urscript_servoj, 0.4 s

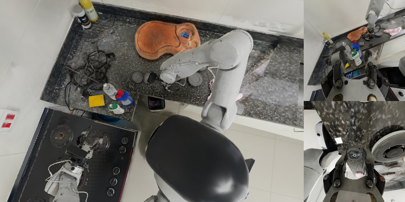R joints -108 65 85 -127 56 7 32, 281 -313 50, -3 -1 -100, 22 -98 0, 43. L joints 113 48 -97 -106 24 -32 64, 399 120 335, 10 -99 -7, -97 -8 -25, 54. Camera 197 -8 1010, 11 -17 -98, -83 -56 0
servoj([-1.8851, 1.1394, 1.4908, -2.2094, 0.9778, 0.1244, 0.5620]) # right
rq_move(164) # right
servoj([1.9682, 0.8314, -1.6936, -1.8452, 0.4141, -0.5671, 1.1170]) # left
rq_move(141) # left

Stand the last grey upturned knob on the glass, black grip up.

servoj([-1.8397, 1.1467, 1.4844, -2.2154, 0.9845, 0.1129, 0.5941]) # right
rq_move(199) # right
rq_move(139) # left
